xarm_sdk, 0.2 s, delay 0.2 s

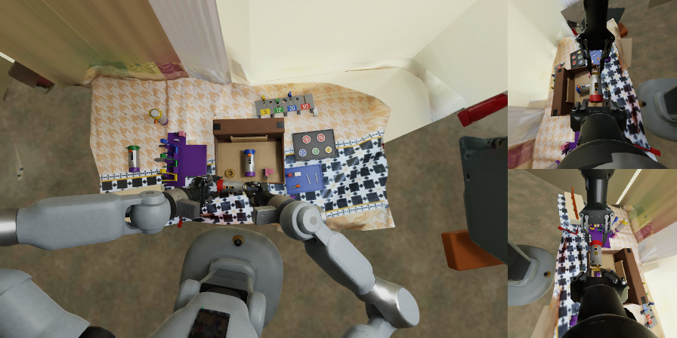R 398 -9 152, 23 52 -82, 94 11 34, 26. L 392 78 145, 35 -43 -83, -93 -10 -34, 46. Camera 364 -40 1082, 10 2 -99, 18 -98 0
right.set_servo_cartesian([398.1, -9.2, 152.3, 157.8, -27.2, 107.2])
right.set_gripper_position(220)
left.set_servo_cartesian([391.7, 77.9, 145.4, -157.4, -26.0, -94.3])
left.set_gripper_position(384)

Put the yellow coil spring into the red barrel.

right.set_servo_cartesian([397.6, -8.1, 152.1, 157.9, -27.4, 107.2])
right.set_gripper_position(332)
left.set_servo_cartesian([391.6, 77.7, 145.5, -157.4, -26.0, -94.3])
left.set_gripper_position(0)
